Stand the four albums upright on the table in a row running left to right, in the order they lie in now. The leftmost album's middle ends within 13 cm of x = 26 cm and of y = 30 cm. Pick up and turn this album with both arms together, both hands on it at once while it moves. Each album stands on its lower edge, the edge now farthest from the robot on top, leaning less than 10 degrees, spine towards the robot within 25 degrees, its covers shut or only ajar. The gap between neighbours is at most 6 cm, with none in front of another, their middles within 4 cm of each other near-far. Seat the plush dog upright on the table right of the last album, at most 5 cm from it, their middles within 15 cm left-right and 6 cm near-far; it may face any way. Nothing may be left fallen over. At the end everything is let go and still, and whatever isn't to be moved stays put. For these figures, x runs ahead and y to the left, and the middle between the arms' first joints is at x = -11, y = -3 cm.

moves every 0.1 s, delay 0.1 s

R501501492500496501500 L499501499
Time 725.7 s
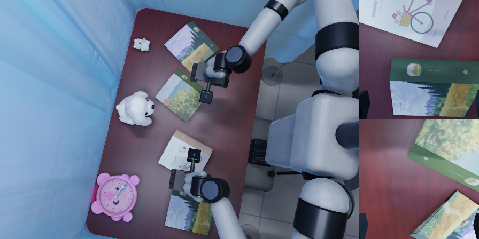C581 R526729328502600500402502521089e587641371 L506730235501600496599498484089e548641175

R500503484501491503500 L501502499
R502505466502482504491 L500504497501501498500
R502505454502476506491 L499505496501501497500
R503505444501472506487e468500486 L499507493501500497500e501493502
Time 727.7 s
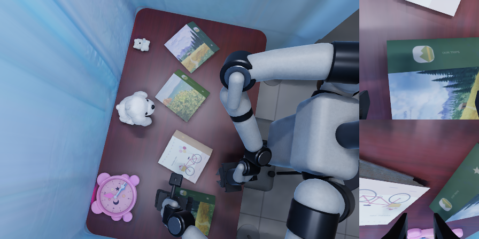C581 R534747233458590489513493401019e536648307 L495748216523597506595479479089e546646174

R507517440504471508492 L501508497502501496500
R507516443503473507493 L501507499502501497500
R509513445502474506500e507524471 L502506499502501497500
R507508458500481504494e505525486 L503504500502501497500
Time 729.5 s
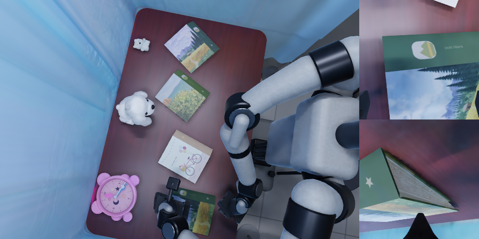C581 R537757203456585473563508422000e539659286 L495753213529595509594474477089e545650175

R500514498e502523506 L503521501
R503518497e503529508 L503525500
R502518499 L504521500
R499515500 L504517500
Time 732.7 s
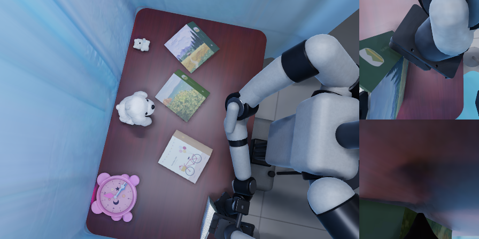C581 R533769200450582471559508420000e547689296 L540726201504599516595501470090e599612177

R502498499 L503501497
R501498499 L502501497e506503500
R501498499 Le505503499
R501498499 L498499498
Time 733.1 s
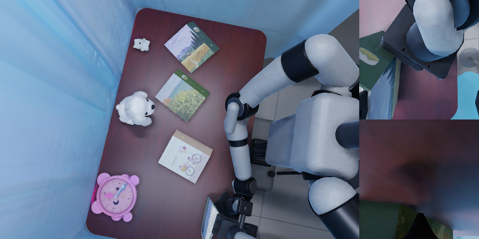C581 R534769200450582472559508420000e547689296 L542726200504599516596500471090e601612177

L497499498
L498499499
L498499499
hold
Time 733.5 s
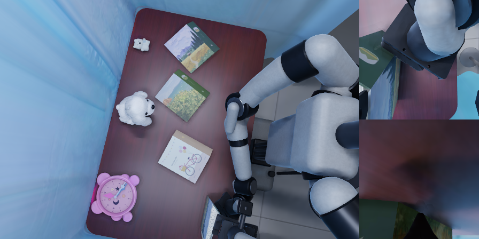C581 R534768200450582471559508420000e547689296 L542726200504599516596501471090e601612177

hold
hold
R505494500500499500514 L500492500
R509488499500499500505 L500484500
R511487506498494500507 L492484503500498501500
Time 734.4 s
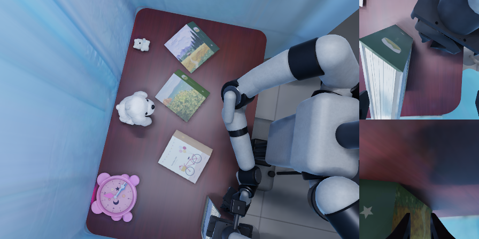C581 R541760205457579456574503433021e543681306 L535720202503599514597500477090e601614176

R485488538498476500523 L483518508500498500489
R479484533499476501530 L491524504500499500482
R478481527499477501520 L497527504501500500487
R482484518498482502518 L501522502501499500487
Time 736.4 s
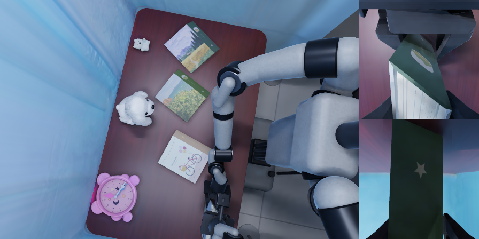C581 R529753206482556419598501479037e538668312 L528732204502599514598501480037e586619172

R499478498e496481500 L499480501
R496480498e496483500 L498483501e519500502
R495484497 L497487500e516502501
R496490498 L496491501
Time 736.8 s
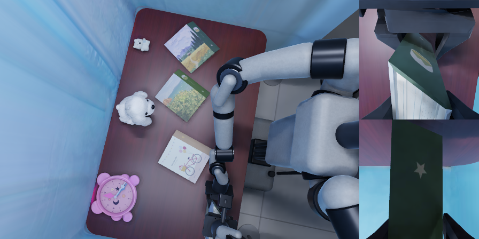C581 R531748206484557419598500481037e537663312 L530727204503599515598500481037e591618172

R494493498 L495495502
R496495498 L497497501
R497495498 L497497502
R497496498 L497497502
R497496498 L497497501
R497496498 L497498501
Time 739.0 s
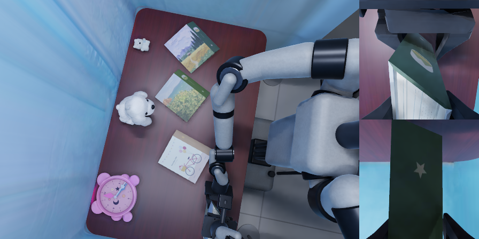C581 R529746206483556419598501480037e537662312 L528725204503599515598500480037e593618173

R488502501500516500490 L489503502500516500490
R486504502500521500490 L486504503500521499490
R486505502500522499490 L485505503499523499490
R484505503500522499490 L485506503499523499490
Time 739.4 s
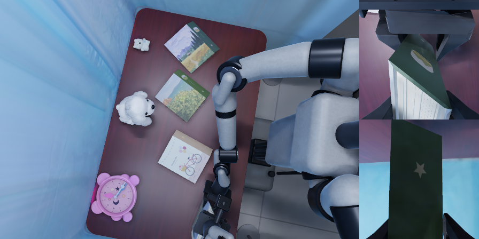C581 R523746206462555426589501455037e538666314 L522725205505599514590502455037e585619172

R485505504501522499490 L485506503500523499490
R486505503501522499490 L486506503500523498490
R485505502501522500490 L486506502499523498490
R484506502500522500490 L485506501499523499490
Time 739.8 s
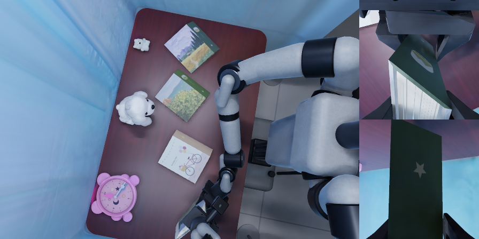C581 R516746208440555443569501428037e539672313 L514725207509599512570502429037e574621172

R484506501501522500490 L485507501499523499490
R484506501501522500490 L485507501499523499490
R484506502501522500490 L485508501499523499490
R484507502502522500490 L484508501499523499490
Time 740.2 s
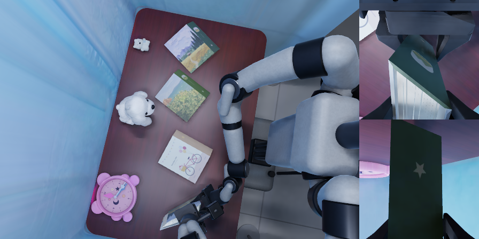C581 R509747208424555465541499409037e542680308 L507726208513599507542501409037e563624173

R484507502502522500490 L485508500499523499490
R484506501502521501490 L485507500499522499490
R484506502502521501490 L485507500499522499490
R483505503502520501490 L485507500500521500490
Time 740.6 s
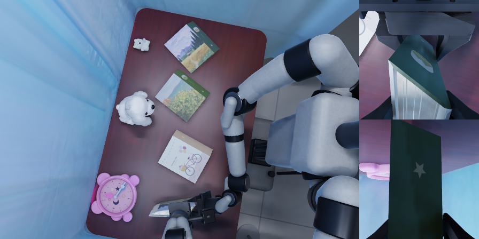C581 R502748208418556492509499400037e546687298 L500727209514599502510500400037e552629176

R488508502503515501490 L489510500500516499490
R493510500503509501490 L494513499499511499490
R497513500503504501490 L499516499499505499490
R500515501503500502490 L501517498
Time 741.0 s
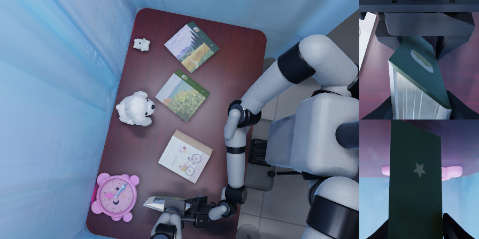C581 R497750209418556509489498401037e549691290 L495729210514599499489500401037e546633179

R500510501503498502536e506508499 L503512497500499499520
R500505501503497502536 L502507498500499499520
R501506501503497501526 L501503498500499500518
R505509501504496501507 L500502498
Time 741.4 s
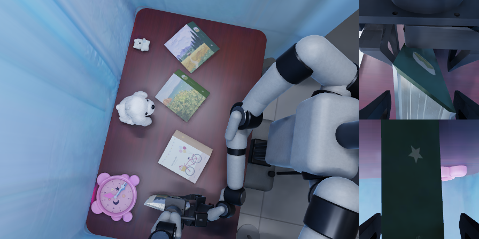C581 R495751209418556511485497401067e551693289 L496732210515599498488500401054e544635179

R504509502505497501500 L500502498
R505509502505496500500 L500502498
R503507502503498500500 L501502499
R501504502
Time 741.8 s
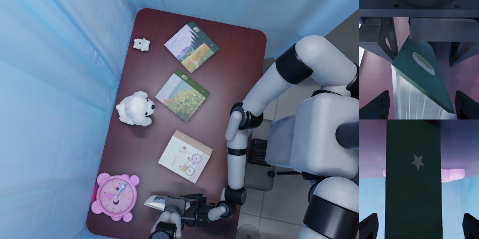C581 R497752209417555511487499401070e552693289 L496733210515599499488500401055e544635179

R501503501
hold
hold
hold
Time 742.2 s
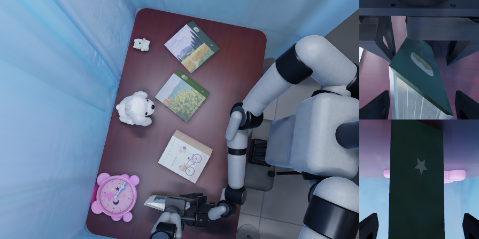C581 R497753209417555511487500401070e552693289 L496733209515599499489500401055e545635179

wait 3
R506499499500499497500 L500490500
R512498499499499494500 L500479499
R523495498498501488500 L498465501
R529493500499502483500 L496458501
R528494502499501484500 L496468512497495500505
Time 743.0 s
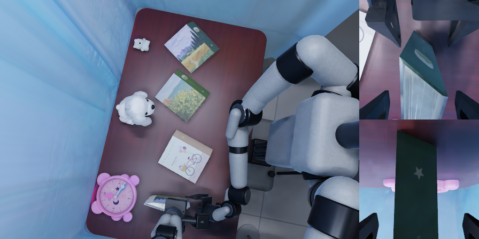C581 R504752208424565508489500401070e551694291 L496725210515599500489501401055e546631179

R523496507499501487500 L497480521496490500505
R519502520499502490490 L495494541494483500509
R516503528497502493490 L495500555493478499507
R515507541496502493480 L497513564495478496511
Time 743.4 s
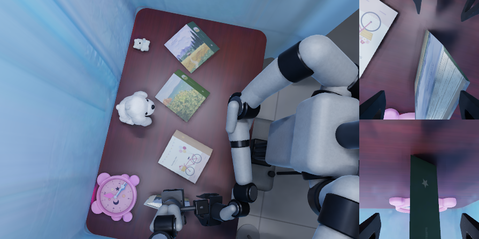C581 R515751210436576505490498400063e550694299 L496720220517598497512495401063e546627182

R516508549496502493485 L497524562496476495508
R517509552495502493478e498488552 L500535557497475493510
R518509552495502493485e500483551 L504542555499476491506
R519508552495501493478 L505543556498476491509
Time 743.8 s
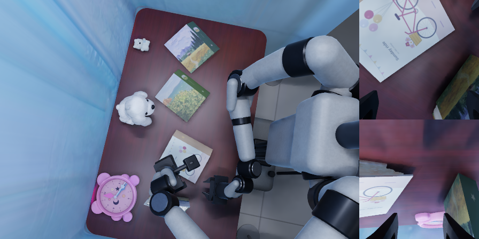C581 R521753226443582500488492401037e550693315 L494728242523597499543489410074e537631189

R519507551495501493486 L502541556497474492507
R517507546496501494486 L502536558498475493509
R514506540496501494493 L503534555498477494506
R509503527497501496490 L504525541498483495505
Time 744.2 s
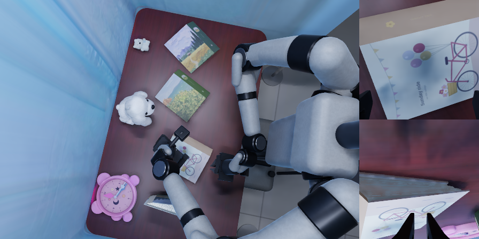C581 R531757246451587493487485402007e554687336 L495747264534594506575478437086e526647202

R506501519498502497495 L503515530500489496500
R503499508 L499505517501495498500
R501498503 L497500506
R500498500 L498498503
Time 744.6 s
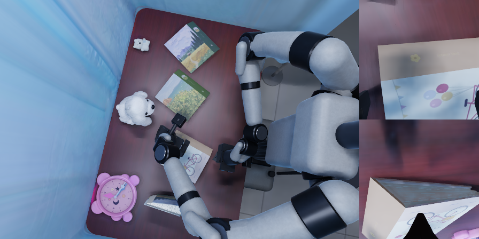C581 R533758253454588492486484402000e557684343 L496753273537593509581473448088e522654209

R500497499e496495499 L498498502
R500497499e496495499 L498498502
R499497498 L498498503
R499497497 L499498502
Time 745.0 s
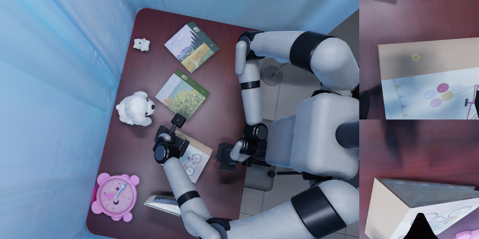C581 R533758254454589493485484402000e557683343 L496753273537593510581473448088e522654209

R499498498
hold
hold
hold
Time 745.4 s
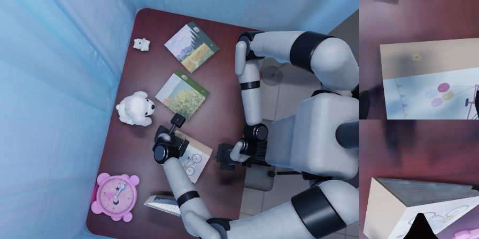C581 R533758253454589492485484402000e557683342 L496753274537592510581473448088e522655209

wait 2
R500504499 L500506500
R500508499 L500513499
R499514499 L502522497
R499520500 L503526497
R500519499 L505522497500500500500
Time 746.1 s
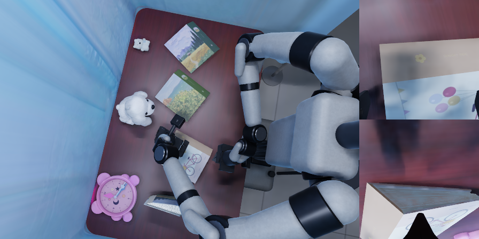C581 R532760252454589491485483403000e557684341 L496758273537592510582473449088e522658210

R500516498 L506517498
R495510502 L509510495
R490505506 L512505493
R490502506 L513503491
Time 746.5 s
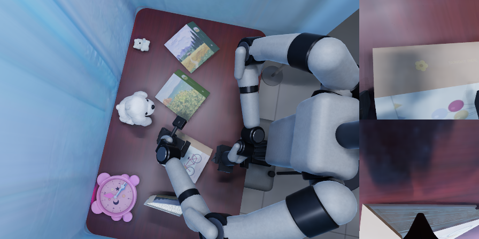C581 R532765251455589490486482403000e557687340 L498763273537592511582474449088e522661210

R494504508 L509502489
R498505506502499500500 L508500490499499501500
R498504506 L507497491
R498504507 L506491491499500502500
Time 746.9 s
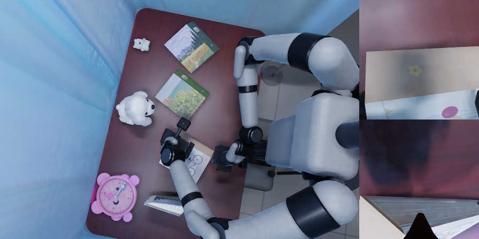C581 R531765251455589489487481403000e557686340 L501763272535593512582476449089e523659207

R499504507 L506487491499500503500
R500504506 L509481490500501504500
R501504505502500500500 L511478489500501505500
R501505504 L514474486500500507500
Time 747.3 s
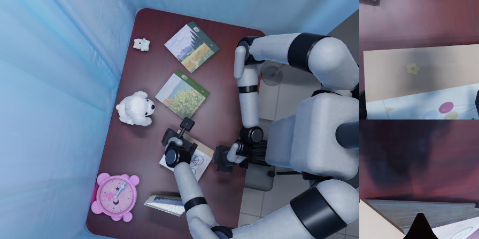C581 R532765251455589489488481403000e557686340 L503756271529595513583482448090e525653203

R501506504501500500500 L516473485501499507500
R502507503 L520473482501499507500
R502507504502500500500 L521473479500499508500
R501507504 L526474478500500507500
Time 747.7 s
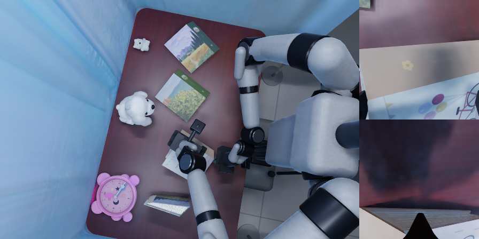C581 R534766250457589488488481403000e557687340 L509744268517597517585494447090e531642195

R501507504502499500500 L527476478500499507500
R500507504 L528478477500499504500
R499506504 L529479477
R499505504 L528483478
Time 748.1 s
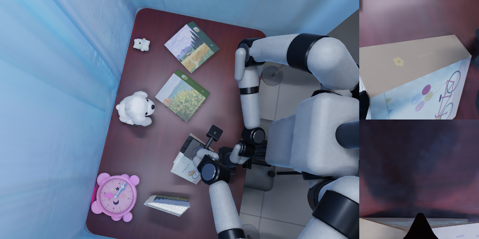C581 R536767249458590487490481402000e557688339 L519733261508598518585503447090e541631187

R500504504 L527486480
R502503502 L528489481
R504502500 L528491481
R507503499 L527495483
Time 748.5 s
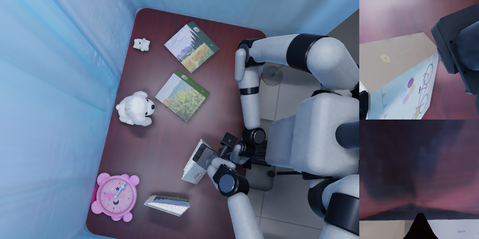C581 R536767249457589487490481402000e558688339 L528728255509598518585502447090e550625181

R509504499 L525498484
R508504500 L521500486e521489497
R507504501 L519501488e518491498
R504503502 L512501492
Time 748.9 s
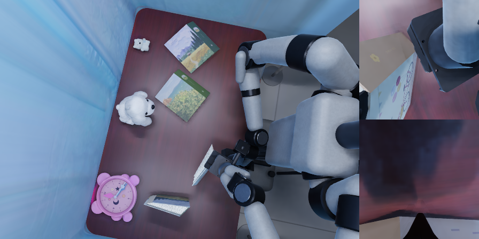C581 R538767247457589487490481402000e558689338 L539726249509598517585502447090e561621178

R503503502 L508502494
R502503503 L506502497
R502504503 L504501497
R501504504 L504501498
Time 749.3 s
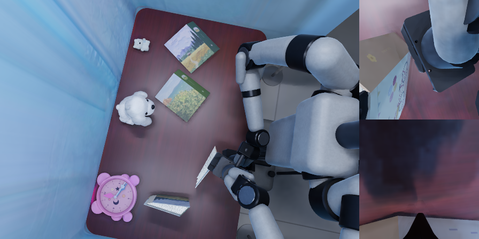C581 R539767247457589487490481402000e558690337 L541726248509598517585502447090e564620177

R501503504 L503501498
R501503504 L502502498
R500503504 L502502498
R501503503 L503501498
R501502502 L502501499
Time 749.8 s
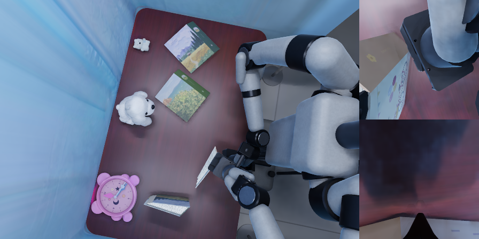C581 R539768247457589488490482402000e558690337 L541726247509598517585502447090e564620177

hold
hold
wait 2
L505501497
L510501494
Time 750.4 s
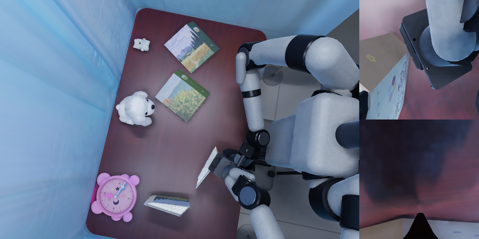C581 R540768247457589489489482402000e558690337 L541726247509598517585502447090e565619177

L511500494
L507499496
R501493500500501500514 L503490499
R502487500499501500505 L501481501
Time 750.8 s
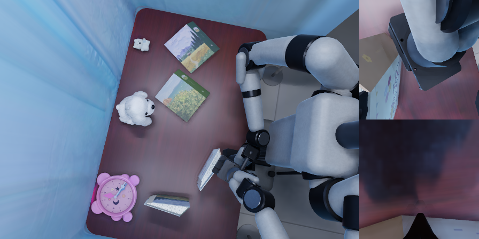C581 R539768248457589489489483402001e559690338 L545726245510598517585500448090e568619176

R505487512493503498507 L490482507500500501500
R505492526489505496500 L483488511499499502500
R505499548484510493518 L476496516498499502495
R506499559479514490516 L474502519498499501495
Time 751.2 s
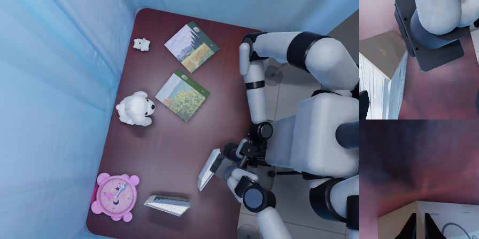C581 R542764254459589481483472406010e563685346 L541721247509598516586500449089e568618177

R496498567483521489520 L478512516499500502489
R488496567489526488514 L488521512500500501492
R484492557493527488516 L496524506500500500483e472509514
R483491552495527487510 L496521505500501501487e477507513
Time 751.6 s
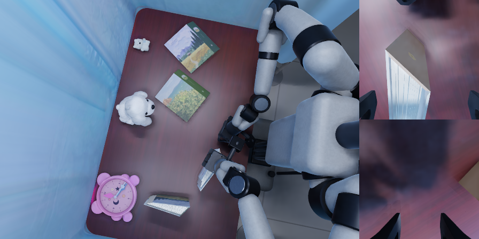C581 R541764279467591473450459424035e578673363 L534727252508599514587500451074e554622181

R479491548497528487513 L498514504500501501486
R478491545498528487509 L499510505501501500492
R478491543499527486513 L499505503501500500469
R477492544499527484509 L498501503501500501473
